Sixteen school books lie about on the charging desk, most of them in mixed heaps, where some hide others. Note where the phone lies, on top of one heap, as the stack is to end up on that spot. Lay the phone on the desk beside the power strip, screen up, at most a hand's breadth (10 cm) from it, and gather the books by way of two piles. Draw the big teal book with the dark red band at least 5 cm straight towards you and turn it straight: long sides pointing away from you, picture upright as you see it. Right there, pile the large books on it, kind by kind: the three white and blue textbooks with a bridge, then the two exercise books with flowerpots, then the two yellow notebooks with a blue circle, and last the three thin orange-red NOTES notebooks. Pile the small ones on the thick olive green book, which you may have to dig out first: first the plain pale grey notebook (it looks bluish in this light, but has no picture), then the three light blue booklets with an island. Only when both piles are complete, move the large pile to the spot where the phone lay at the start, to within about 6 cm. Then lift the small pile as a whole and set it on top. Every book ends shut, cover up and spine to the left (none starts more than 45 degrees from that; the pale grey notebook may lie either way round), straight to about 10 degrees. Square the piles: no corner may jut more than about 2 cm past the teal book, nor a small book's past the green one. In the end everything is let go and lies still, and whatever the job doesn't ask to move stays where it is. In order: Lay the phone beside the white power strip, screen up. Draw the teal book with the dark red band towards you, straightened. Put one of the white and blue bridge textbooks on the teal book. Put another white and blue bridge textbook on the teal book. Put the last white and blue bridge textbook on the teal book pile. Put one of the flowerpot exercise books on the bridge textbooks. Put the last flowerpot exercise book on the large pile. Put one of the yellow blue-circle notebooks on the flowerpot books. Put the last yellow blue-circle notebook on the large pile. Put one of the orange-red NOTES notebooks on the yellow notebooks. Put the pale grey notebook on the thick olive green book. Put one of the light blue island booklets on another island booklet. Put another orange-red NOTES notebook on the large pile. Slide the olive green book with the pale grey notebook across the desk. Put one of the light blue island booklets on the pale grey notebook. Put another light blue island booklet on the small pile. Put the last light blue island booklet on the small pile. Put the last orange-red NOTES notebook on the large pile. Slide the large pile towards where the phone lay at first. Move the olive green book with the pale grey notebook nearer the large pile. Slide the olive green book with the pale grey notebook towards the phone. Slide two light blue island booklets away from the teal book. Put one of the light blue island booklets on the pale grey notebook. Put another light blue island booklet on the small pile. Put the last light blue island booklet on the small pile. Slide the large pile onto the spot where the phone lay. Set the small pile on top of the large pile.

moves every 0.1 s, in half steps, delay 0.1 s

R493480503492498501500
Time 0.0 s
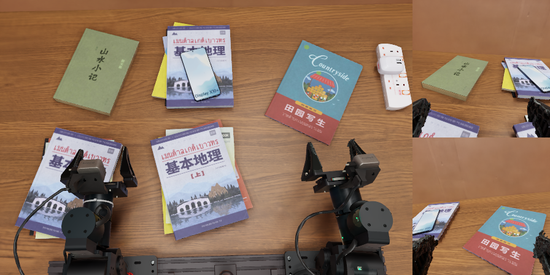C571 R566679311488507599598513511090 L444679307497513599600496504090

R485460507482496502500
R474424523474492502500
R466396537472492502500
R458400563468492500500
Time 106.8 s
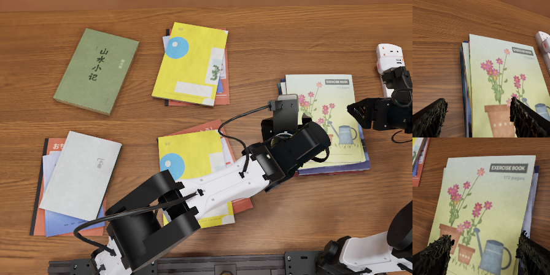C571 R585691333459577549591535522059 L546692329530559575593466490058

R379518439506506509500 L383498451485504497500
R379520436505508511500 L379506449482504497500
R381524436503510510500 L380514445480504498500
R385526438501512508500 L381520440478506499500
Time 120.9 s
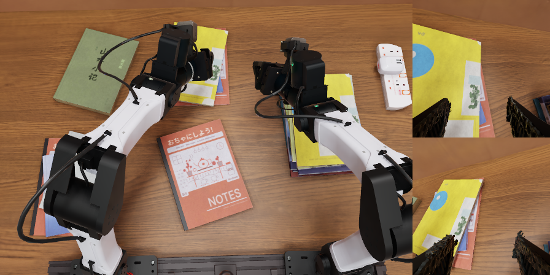C571 R530690366467555577592538512052 L491688373538560570591464481052

R407526559496530499500 L419530548505528496500
R408532557496530499500 L424528556508528496500
R418544550498526499500 L437532551506524495500
R430554544498522499500 L448540542506522495500
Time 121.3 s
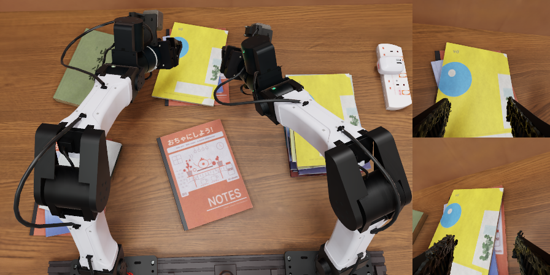C571 R510692377474555579592539504052 L471692384542558570590465475052

R463568528497518498500 L481552523502520494500
R485572514497514498500 L502560511501518496500
R499556504500510497500 L519544501499514494500
R502538501500508497500 L521526498499512494500
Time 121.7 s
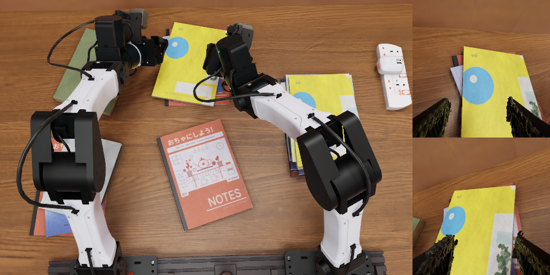C571 R506698380476555580592539501052 L467698386545557569589465471052

R502532497498508496500 L518518495499510494500
R502534494495506497500 L518516495499508494500
R501534496495506497500 L518516495499508494500
R499534494497506498500 L516520494498508496500
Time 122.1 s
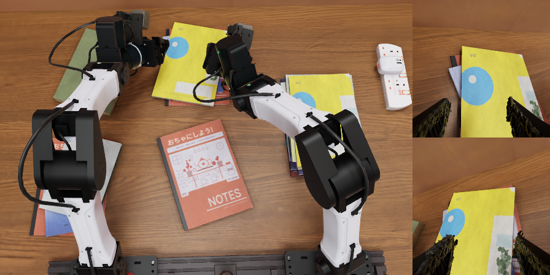C571 R507698380478555581592539499052 L468697387546556569588465469052

R499530494497504498500 L515522493496506495500
R499520494 L512518494497504498500
R503512495 L508510496
R503510495 L505506496
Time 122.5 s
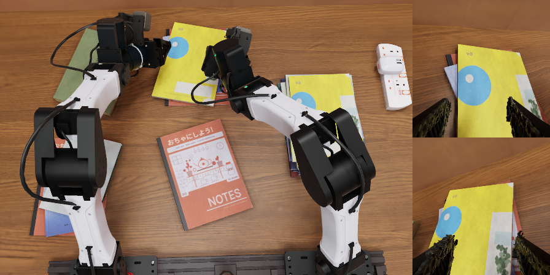C571 R506700380479555581592538498052 L469699386548556567587463468052

R502510497 L503506495
R501508498 L502506497
R500504497 L501506496
L500506497
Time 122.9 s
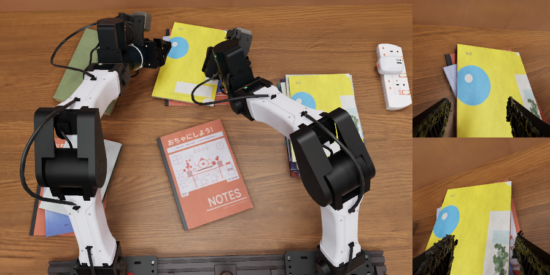C571 R507701379480556580593538497052 L469699386549556567587463468052

L500504497
hold
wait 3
R497520508 L500522503
R497542515 L505544503
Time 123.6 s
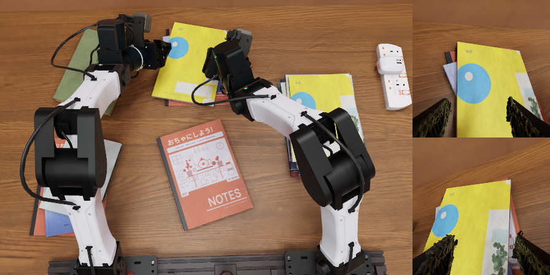C571 R506702380479555581592538498052 L469700387549555568587463467052

R498568513 L504568501
R499576512 L504580498
R503560510 L504564498
R504546505 L504548498
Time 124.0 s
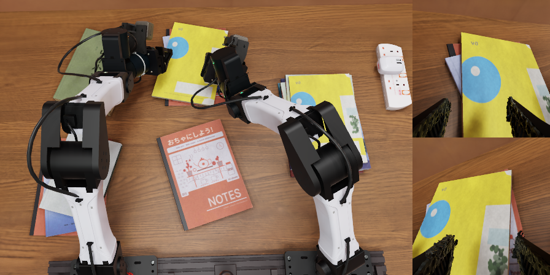C571 R505713381479556581592538497052 L469711386548556567587463468052

R505530503 L504528501
R506522502 L504518501
R506520502 L504516501
R506520502 L504516501
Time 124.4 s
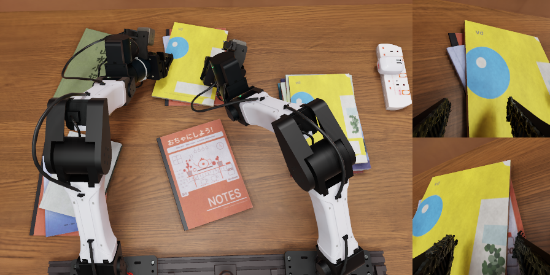C571 R505716382479555581592538498052 L469714387548556567587463468052

R506518502 L504514501
R507514500 L504510498
R507510500 L504506498
R506506502 L504504501
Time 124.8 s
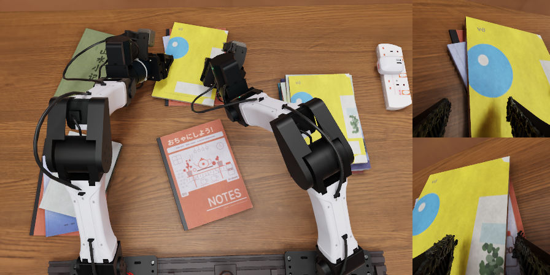C571 R505717381479555581592538498052 L469716386548556567587463468052

R506506502 L504502501
R506506502 L504502501
R503506502 L503502502
R502506501
